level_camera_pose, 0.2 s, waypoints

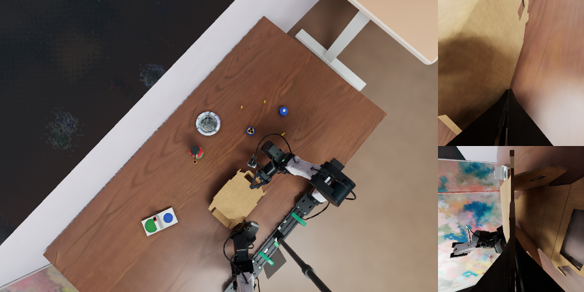R 139 1251 -10, -71 27 -65, 21 96 18, 3. L 104 1325 -180, 13 72 68, 88 23 -41, 0. Camera 1345, -1 99 13, 100 1 0
R535813248429527435521596518003 L526831205513572568588523459000

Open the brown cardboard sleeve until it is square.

R535813248429529436521596520000 L522832206513572568588523459000
